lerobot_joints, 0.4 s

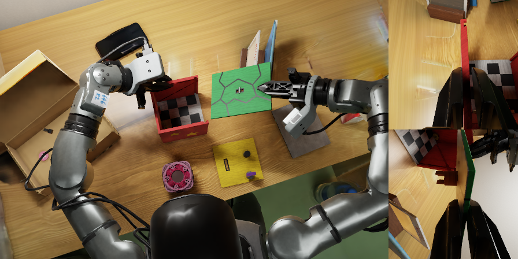R joints -101 -89 103 26 -5 -74 1, 296 -163 216, 32 80 -51, 23 46 86, 4. L joints -92 44 -77 40 -54 9 -65, 367 29 135, 5 -77 -64, -100 -6 -1, 7. Camera 97 10 942, 19 -3 -98, -15 -99 0
{"right_j1.pos": -101.4, "right_j2.pos": -88.9, "right_j3.pos": 103.2, "right_j4.pos": 26.0, "right_j5.pos": -5.4, "right_j6.pos": -74.2, "right_j7.pos": 0.6, "right_grip.pos": 5, "left_j1.pos": -92.1, "left_j2.pos": 44.5, "left_j3.pos": -77.5, "left_j4.pos": 39.8, "left_j5.pos": -54.4, "left_j6.pos": 8.8, "left_j7.pos": -65.5, "left_grip.pos": 9}

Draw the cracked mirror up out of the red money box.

{"right_j1.pos": -94.1, "right_j2.pos": -88.8, "right_j3.pos": 97.9, "right_j4.pos": 25.0, "right_j5.pos": -1.8, "right_j6.pos": -73.0, "right_j7.pos": 0.0, "right_grip.pos": 0, "left_j1.pos": -91.8, "left_j2.pos": 44.6, "left_j3.pos": -77.9, "left_j4.pos": 39.3, "left_j5.pos": -54.1, "left_j6.pos": 9.4, "left_j7.pos": -65.1, "left_grip.pos": 0}
